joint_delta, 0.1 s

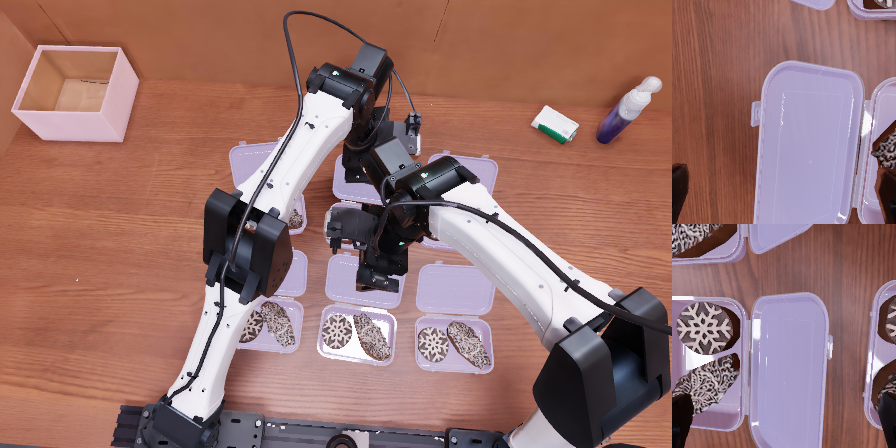R joints 34 107 88 -64 -20 -53, 278 5 143, -11 33 -94, 99 -2 -12, 90. L joints -24 143 141 -71 13 67, 487 -5 134, 18 -32 -93, -98 2 -19, 90. Camera 44 42 803, 41 2 -91, 8 -100 1

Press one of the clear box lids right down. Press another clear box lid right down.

R501516440559504506501 L510527464527519515501
